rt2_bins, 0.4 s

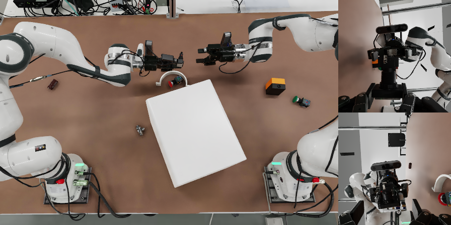R 521 -107 190, -6 100 -1, 2 -1 -100, 81. L 477 -20 193, 0 -100 -6, -13 -6 99, 48. Camera -90 22 1040, 35 1 -94, -1 -100 -2

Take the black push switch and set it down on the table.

0 128 130 128 128 128 129 20 131 122 130 121 139 129 233
